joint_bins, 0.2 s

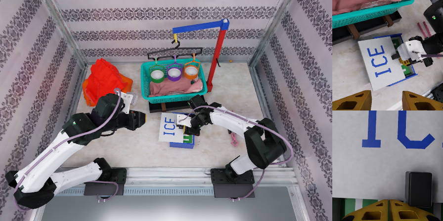R joints 33 87 50 -39 -23 -50, 212 -88 75, -2 46 -89, 100 -6 -5, 0. L joints -48 52 68 -56 3 -32, 176 107 306, 49 -58 -65, -40 -81 42, 26. Camera -164 -4 945, 50 2 -87, 0 -100 -2

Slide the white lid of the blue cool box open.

135 134 134 131 130 134 0 128 128 128 128 128 128 70
